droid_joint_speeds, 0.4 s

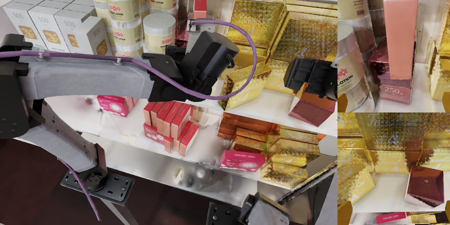R joints -19 52 65 -47 -15 -10, 275 -269 204, 85 -2 -53, -2 -100 1, 93. L joints -56 78 61 -10 -66 -23, 318 20 186, 96 22 -18, 21 -98 -4, 92. Camera -140 -46 498, 59 18 -78, 29 -96 0

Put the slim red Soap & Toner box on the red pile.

[0.00, 0.00, 0.00, 0.00, 0.00, 0.00, 0.00, 0.07, 0.05, 0.01, 0.12, 0.09, 0.07, 0.00]
